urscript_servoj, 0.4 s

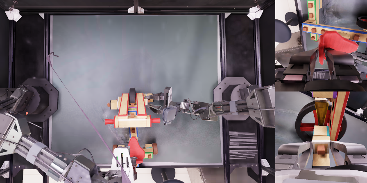R joints 12 15 59 24 -55 -32, -10 -48 63, 14 94 -32, 91 1 40, 31. L joints -28 21 -27 7 82 147, -217 10 238, 0 -26 -97, 100 3 -1, 10. Camera 0 -1 846, 4 -1 -100, -1 -100 1
servoj([0.2106, 0.2569, 1.0224, 0.4102, -0.9678, -0.5565]) # right
rq_move(110) # right
servoj([-0.4895, 0.3703, -0.4769, 0.1222, 1.4355, 2.5589]) # left
rq_move(208) # left

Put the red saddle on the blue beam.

servoj([0.2129, 0.2605, 1.0222, 0.4189, -0.9524, -0.5598]) # right
rq_move(255) # right
servoj([-0.4768, 0.3534, -0.4161, 0.1223, 1.3901, 2.5653]) # left
rq_move(255) # left
